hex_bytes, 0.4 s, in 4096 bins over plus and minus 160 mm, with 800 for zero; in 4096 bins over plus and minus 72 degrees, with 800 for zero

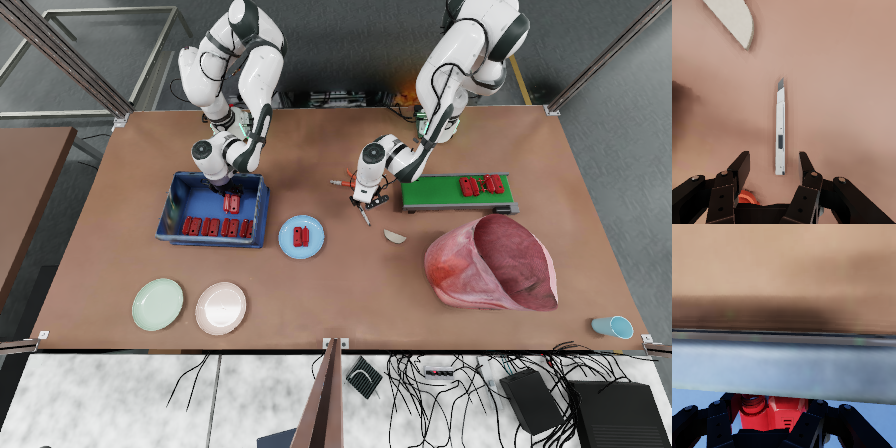R -499 1023 517, -10 99 3, 100 10 -1, 66. L 106 975 452, 0 100 -2, -90 -1 -43, 54. Camera 1056, -1 94 34, 100 2 0

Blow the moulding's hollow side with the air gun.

80280A83B800800800B6280580480B7FF8007FA650
